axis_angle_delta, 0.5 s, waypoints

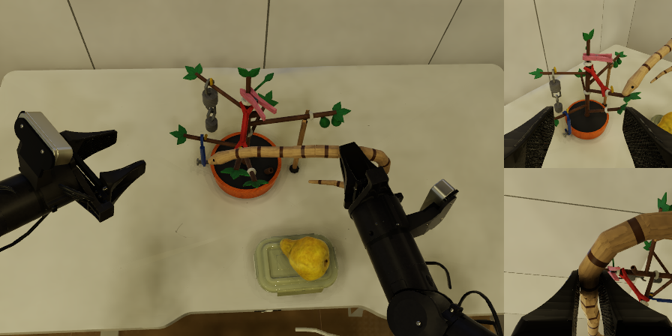R 328 -144 323, 96 27 -2, 1 -13 -99, 16. L 327 163 318, 66 -69 -31, -72 -69 1, 60. Camera -2 0 855, 50 -2 -86, 1 -100 3

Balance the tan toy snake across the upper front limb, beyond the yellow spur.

right position: -0.3 11.5 -5.8; rotation: 0.87 0.50 0.05 14.9; gripper: 0.0
left position: 0.0 0.0 0.0; rotation: 0.24 0.60 0.77 0.1; gripper: 6.0
